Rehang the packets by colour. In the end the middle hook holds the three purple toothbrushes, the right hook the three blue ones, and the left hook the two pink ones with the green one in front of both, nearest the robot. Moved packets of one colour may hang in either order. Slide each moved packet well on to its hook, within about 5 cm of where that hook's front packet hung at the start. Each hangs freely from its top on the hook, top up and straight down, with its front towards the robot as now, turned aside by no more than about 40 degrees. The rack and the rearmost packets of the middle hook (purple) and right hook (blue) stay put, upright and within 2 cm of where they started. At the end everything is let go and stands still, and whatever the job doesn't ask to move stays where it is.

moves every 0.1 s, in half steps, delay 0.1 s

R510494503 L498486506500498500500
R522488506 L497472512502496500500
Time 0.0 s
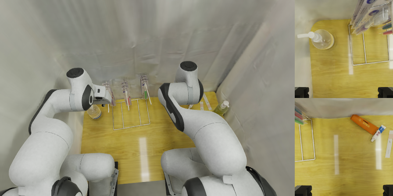C562 R543706357501600498600499507078e548619243 L427708350500600496600500504079e432619238

R549482509 L497448510502492500500
R575476509 L496432504502490500500
R597474507 L515442509500488500500
R607474505 L531458516502490500500
R592478502 L539476515500490500500
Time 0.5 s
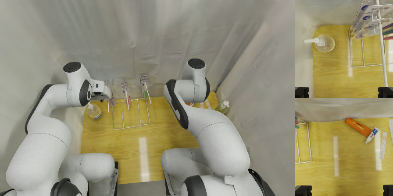C562 R553702359500600500600500505078e547619243 L428699354500600499600500508079e432620238

R582484500496496498500 L560492526498492500500
R574488499496496496500 L573500539496494500500
R570492499494494496500 L578506551496494500500
R560496498494494496500 L584510562496494500500
R550500497494494498500 L587512570496494498500
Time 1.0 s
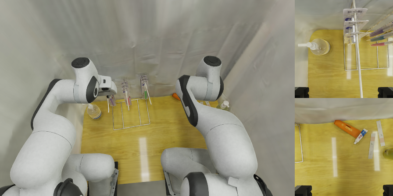C562 R566698359500600501600500505078e547619243 L439696358499600501599501510079e433618241

R544504495494496498500 L589514574496494498500
R534506496494496496500 L570514561494496498500
R528506498492496497500 L572514559496494498500
R520506499492494497500 L576512559496494496500
R516506501494494498500 L584510562498494496500
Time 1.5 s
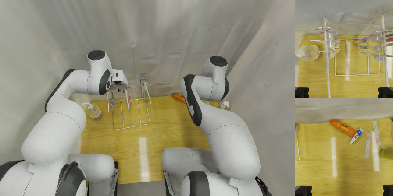C562 R569698358500600501600500504078e547619243 L452697368499600501599501512079e434615252

R516506501494494498500 L588514558498494498500
R516506501494496498500 L588518554498494498500
R514506501494496498500 L565518540496494498500
R510504503 L546532527496496498500
R504504504 L529542516
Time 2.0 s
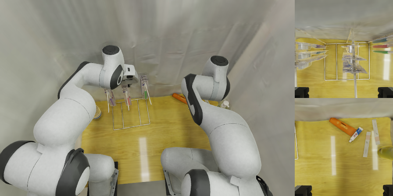C562 R571699358500600499600500506078e547619244 L465698375499600501599501514079e436613262

L519550511
L517550507
L512550503
R498496498 L512546503
R498496498 L510540503
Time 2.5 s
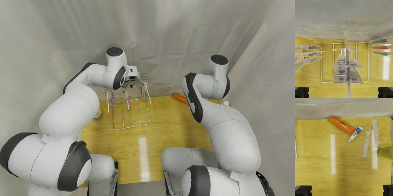C562 R572699359501600497600500507078e547618246 L466704376499600500599501514079e436613266

R498498498 L510536503
R496498496 L508532503
R496498496 L508532503
R496498496 L508530503
R496498496 L508528505
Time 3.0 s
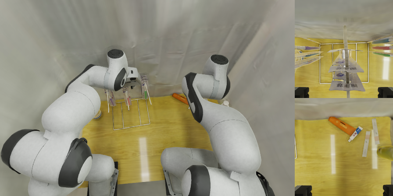C562 R572699359501600497600500507078e547618246 L466707376500600500599500514079e436613268

R496498496 L508526505
R496498496 L508522503
R496498498 L508520503
R496498498 L506518502
R498498498 L506518502
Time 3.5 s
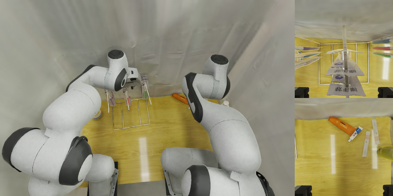C562 R572699359501600497600500507078e547618246 L467708377500600500599500514079e436613269

R498498498 L506518502
L506516502
L502512502
L500506502
R498502498
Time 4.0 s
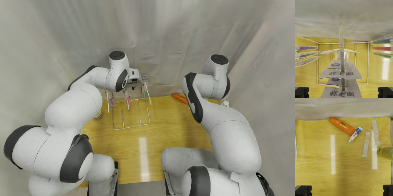C562 R572698359501600498600500507078e547619245 L468710377500600500599500515079e437613271

R498504498 L498498500
R498504498 L496496500
R500504498 L496496500
L496496500
L496496500
L496496500
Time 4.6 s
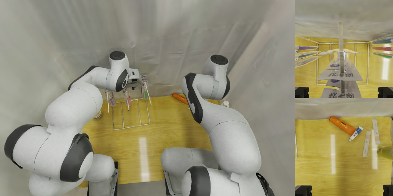C562 R571699358500600498600500507078e547619245 L468710377500600500599500515079e437613271

L496496500
L496496500
L498496500
L498496500
L498496500
L498496500
L500496500
L500496500
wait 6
L500500498500500500495
L500500498500500500495
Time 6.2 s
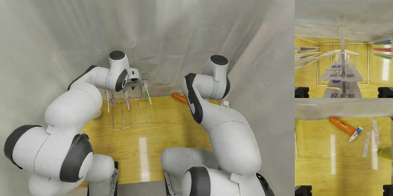C562 R571699359501600498600500507078e547619245 L468710377500600500599500515074e437613271

L500500498500500500495
L500500498500500500495
L500500498500500500495
L500500498500500500495
L500502498500500500495
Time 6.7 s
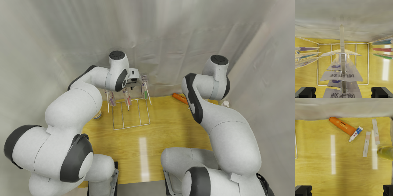C562 R571699359501600498600500507078e547619245 L468710377500600500599500515062e437613271

L500502498500500500495
L500502498500500500495
L500502498500500500495
L500502498500500500495
L500502498500500500495
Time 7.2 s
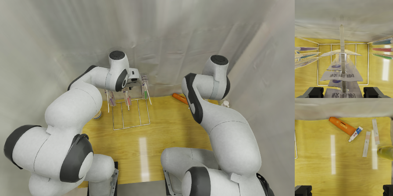C562 R571699359501600498600500507078e547619245 L468710377500600500599500515049e437613271

L500502498500500500495
L500502498500500500495
L500502498500500500495
L500502498500500500495
L500500498500494500507
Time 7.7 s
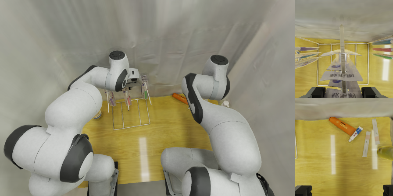C562 R571699359501600498600500507078e547619245 L468710377500600500599500515041e437613271

L500498498500486500500
L500496498500482500500
L498496500498478500500
L498492500498484500500
L500488500498490500500
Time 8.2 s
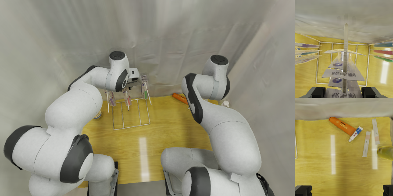C562 R571699359501600498600500507078e547619245 L468710377499600500597500524041e437613270

L498488498
L498490496
L499492486
L500494476
L503494462
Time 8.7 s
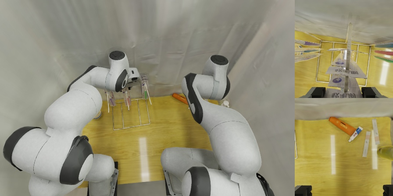C562 R571699359501600498600500507078e547619245 L467709376499600500597501526041e437613268

L507494453
L510492445
L514492443
L516492441
L518492441500498494500
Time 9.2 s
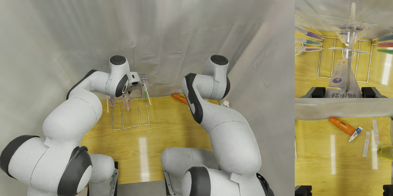C562 R571699359501600498600500507078e547619245 L468709368497600500597503526041e437614261

L520492441500498494500
L520492442500498494500
L522490442500498494500
L522490442500500494500
L522490442500500494500
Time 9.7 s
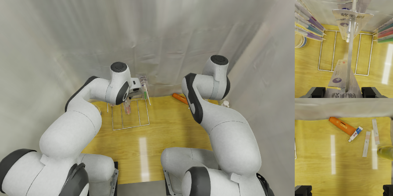C562 R572699359501600498600500507078e547619245 L469709359497600500597503526041e436615252

L522490442500500494500
L522490442500498494500
L524490442497498492500
L524490442497498492500
L524490442499500492500
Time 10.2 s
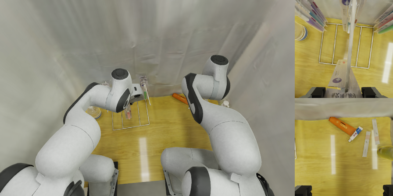C562 R572699359501600498600500507078e547619245 L471709350497600500596503526041e434618243

L524490442500500494500
L524490440500500494500
L532490440500500494500
L538488441500500494500
L553488456499500492500
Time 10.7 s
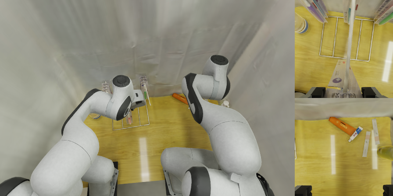C562 R572699359501600498600500507078e547619245 L473709341497600500596503526041e432621235

L566488473499500492500
L586488490497500492500
L602488503497500492500
L605486513495500492500
L618490520493502492500
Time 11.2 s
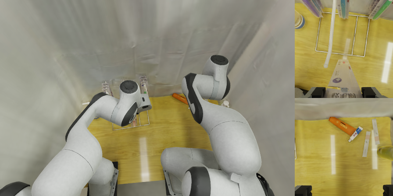C562 R572699359501600498600500507078e547619245 L483707337496600503596503527041e432621234

L626494525491502491500
L628498525491502491500
L626502525491500491500
L616502524489500491500
L594502522491500491500
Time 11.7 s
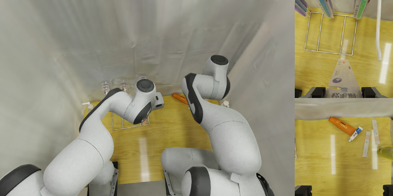C562 R572699359501600498600500507078e547619245 L499707338496600504596502527041e436618242

L569500535491500493500
L549500545493500492500
L537500550494500494500
L533500544496502496500
L529500538496502496500
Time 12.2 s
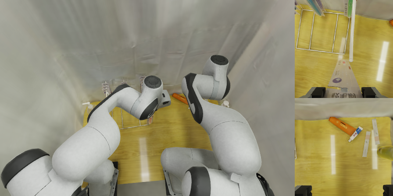C562 R572699359501600498600500507078e547619245 L505707342498600502596501527041e438616250

L525498536496502496500
L520498535
L518498535
L518498535496502496500
L518498533496502496500
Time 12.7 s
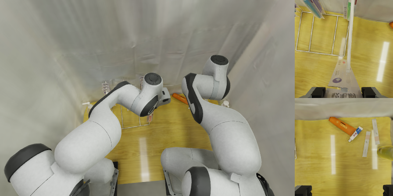C562 R572699359501600498600500507078e547619245 L504707345498600501596502528041e439615253

L518498531496504494500
L518498527496504494500
L520498525496504494500
L520498523498504494500
L520498523498504494500
L520498523496504494500
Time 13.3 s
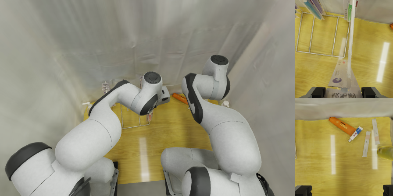C562 R572699359501600498600500507078e547619245 L504707346498600502596501528041e440615254

L517500521496504496500
L515502515496504496500
L511502507
L504502502
hold
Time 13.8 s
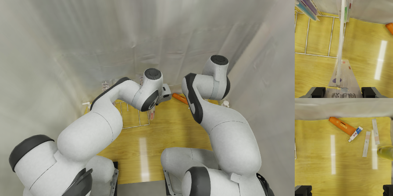C562 R572699359501600498600500507078e547619245 L507707349500600499596500527041e440614258

L498496494
L497496492
L497496492
L498496494
L496496494
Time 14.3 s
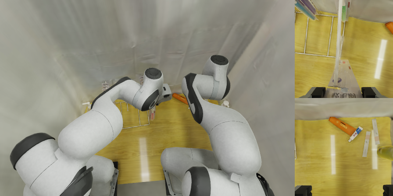C562 R572699359501600498600500507078e547619245 L507707349501600499597500526041e440614259

L494496496
L494496496
L494496496
L494498496
L494502496
L494504496
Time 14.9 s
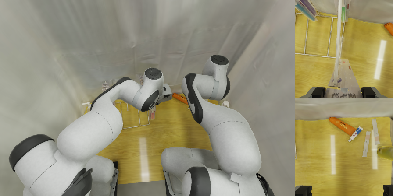C562 R572699359501600498600500507078e547619245 L507706349501600500597499526041e440614258

L496504496
hold
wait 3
L496500498
L490500495
L494500500
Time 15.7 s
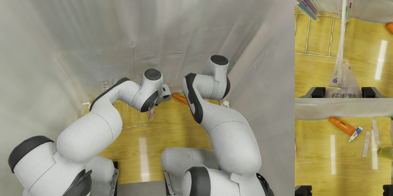C562 R572699359501600498600500507078e547619245 L506707349500600500596500526041e440614257

L498500506
L503500508
L503500510
L503500514
L499500516
L495500518
L495502516
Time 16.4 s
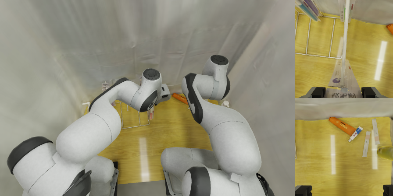C562 R572699359501600498600500507078e547619245 L505707349500600500596500527041e439614257

L497502514
L499502512
L501504510
L501504510
L501504510
L503504510
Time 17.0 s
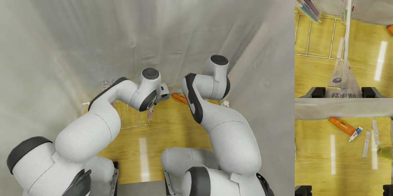C562 R571699359501600498600500507078e547619245 L504707350500600501596500527041e439614257

L503504508
L504504506
L506502504
L508502503
L508500503
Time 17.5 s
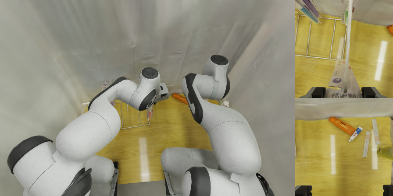C562 R571699359501600498600500507078e547619245 L504707351500600500596500526041e440614258

L506500502
hold
hold
hold
hold
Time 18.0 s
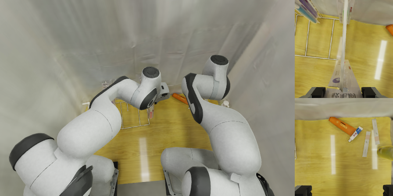C562 R572699359501600498600500507078e547619245 L505707351500600500597500526041e440614260

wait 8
L498500506
L501502512500500502500
L500504524
L500504534
L501506542
L501508548
L502510552
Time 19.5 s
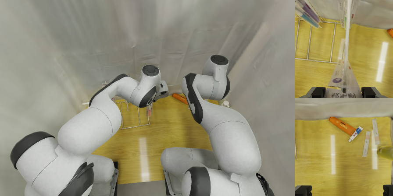C562 R572699359501600498600500507078e547619245 L503707356499600501597501526041e441614262

L502512554
L502512554
L502512554
L503510542
L501508538
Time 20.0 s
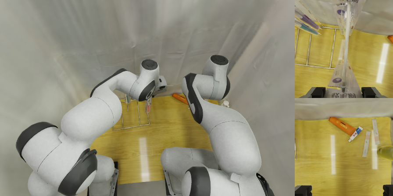C562 R572699359501600498600500507078e547619245 L502708364498600501596502527041e442614269

L500508534
L498506532
L498506530500504496500
L498506530500506496500
L500506526498506496500
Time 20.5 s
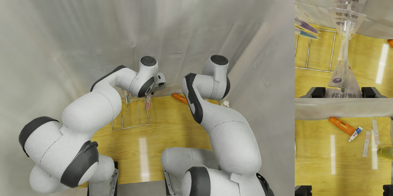C562 R572699359501600498600500507078e547619245 L501708368499600501596501528041e442614273

L496506522498506496500
L491506519498506496500
L493506517498506498500
L495506512498506498500
L499506510498506498500
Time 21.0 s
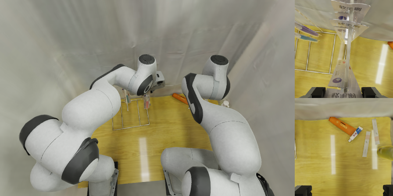C562 R572699359501600498600500507078e547619245 L499708370499600501596501528041e442614274

L503506508498506498500
L503506508498506498500
L503506508498506498500
L503506508
L502504506
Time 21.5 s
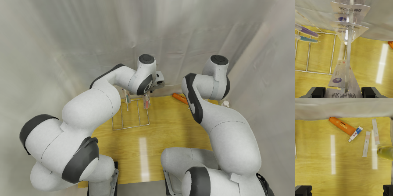C562 R572699359501600498600500507078e547619245 L499708370499600500597501526041e442614275

L502502504
hold
L504500498
L504498496
L502498496
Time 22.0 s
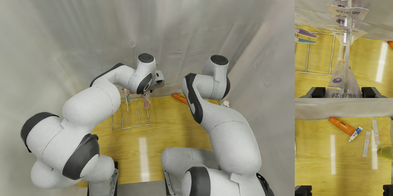C562 R572699359501600498600500507078e547619245 L499709371500600499597501525041e441614276

hold
hold
hold
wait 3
L498500498502498500533
L498498498502498500533
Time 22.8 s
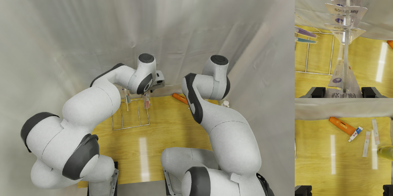C562 R572699359501600498600500507078e547619245 L500709371500600499597500525051e441614276

L504484502500500500522
L507470508500502500500
L504444504500506500500
L500422498498508500500
L470432496496510502500
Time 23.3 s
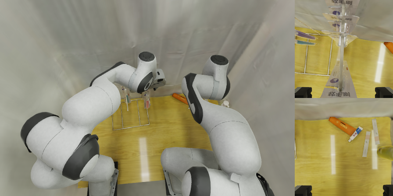C562 R572699359501600498600500507078e547619245 L501704373500600500597500524072e441614275

L440446496496510500500
L416470502496510500500
L404488509496508498500
L404500509496506498500
L404504509496506498500
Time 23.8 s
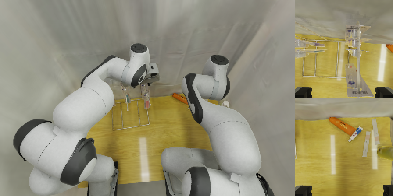C562 R572699359501600498600500507078e547619245 L488698377499600500598501519072e439613272

L404502511496506498500
L405498515498506498500
L408500510498506498500
L412502506498506500500
L438502498
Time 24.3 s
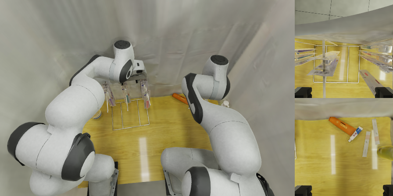C562 R572699359501600498600500507078e547619245 L472699382500600499599500517072e438613272

L455514489
L469524484
L477534486
L479538489
L481536493
